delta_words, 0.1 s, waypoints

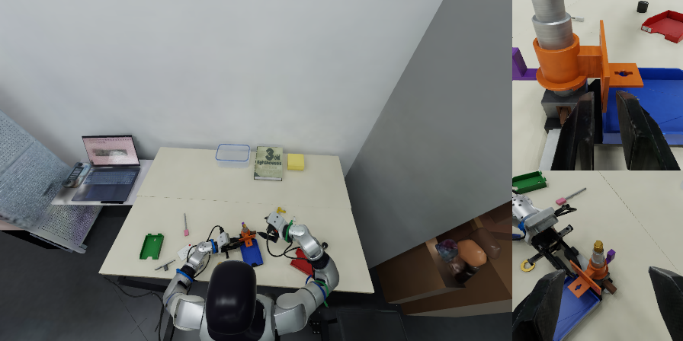R 11 804 348, -77 50 40, 45 -1 89, 60. L -90 968 342, 92 26 29, 30 -1 -95, 13. Camera 1021, -2 79 62, 100 2 0

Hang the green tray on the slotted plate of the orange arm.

R right 0 tipleft 1 open 1 L right 1 up 2 away 2 tipaway 0 open 3
